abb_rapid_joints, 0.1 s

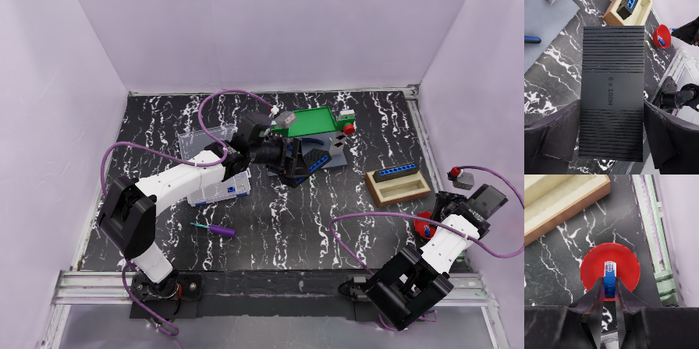R joints -52 55 33 -34 -21 -29, 175 -456 86, 60 -19 -78, -28 -96 3, 12. L joints -43 94 71 -11 24 -26, 278 -65 196, 28 -82 -50, -61 -55 57, 67. Camera -186 13 939, 51 2 -86, 1 -100 -2
T_ROB_R: MoveAbsJ [-51.6,55.2,33.3,-34.4,-20.6,-29.3], vmax, fine, tool0;
T_ROB_R: g_MoveTo 11.7;
T_ROB_L: MoveAbsJ [-42.7,93.6,71.2,-10.8,23.9,-25.7], vmax, fine, tool0;
T_ROB_L: g_MoveTo 66.7;

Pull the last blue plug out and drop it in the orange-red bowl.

T_ROB_R: MoveAbsJ [-53.1,56.7,31.3,-33.1,-21.9,-30.6], vmax, fine, tool0;
T_ROB_R: g_MoveTo 0.0;
T_ROB_L: g_MoveTo 49.9;
